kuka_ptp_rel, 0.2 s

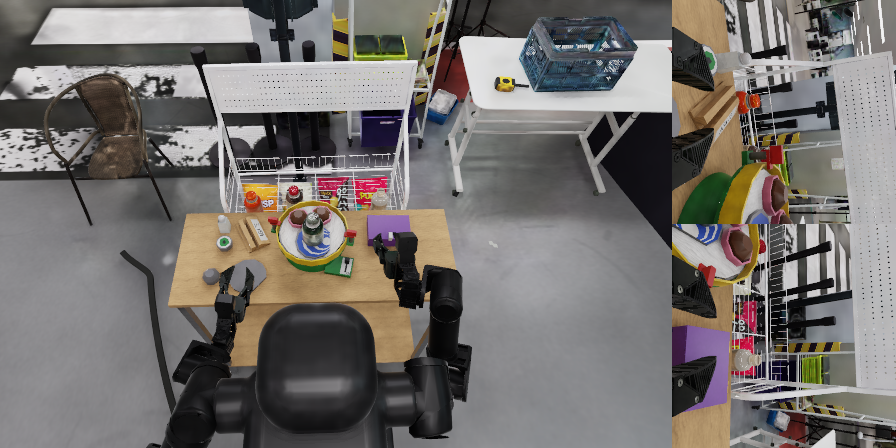R joints -11 -16 -14 -141 -96 85 -70, 487 -203 321, 90 9 -42, 8 -100 -4, 37. L joints 39 25 3 -146 17 26 14, 431 245 223, 98 -4 -18, -6 -99 -12, 37. Camera -147 -31 1361, 54 -1 -84, -2 -100 1

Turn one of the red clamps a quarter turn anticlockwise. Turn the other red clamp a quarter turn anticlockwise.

R: PTP_REL {A1 -5.68, A2 -2.38, A3 9.16, A4 6.69, A5 -8.21, A6 -11.52, A7 -14.63}
R: GRIP(36.5)
L: PTP_REL {A1 -7.23, A2 4.18, A3 1.75, A4 -3.55, A5 4.58, A6 15.23, A7 -1.61}
L: GRIP(36.2)
